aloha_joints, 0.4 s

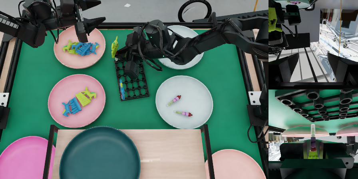R joints -28 123 62 35 -17 -7, 213 40 56, 16 90 -41, -98 18 2, 10. L joints 53 108 44 65 38 0, 309 94 173, 26 -97 0, 97 26 0, 67. Camera -220 -14 749, 39 -1 -92, -1 -100 0
[0.929, 1.890, 0.768, 1.131, 0.655, 0.001, 0.84, -0.486, 2.148, 1.082, 0.613, -0.290, -0.116, 0.12]

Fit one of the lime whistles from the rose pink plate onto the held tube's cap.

[0.931, 1.891, 0.766, 1.137, 0.644, 0.000, 0.86, -0.487, 2.169, 1.078, 0.639, -0.292, -0.117, 0.00]
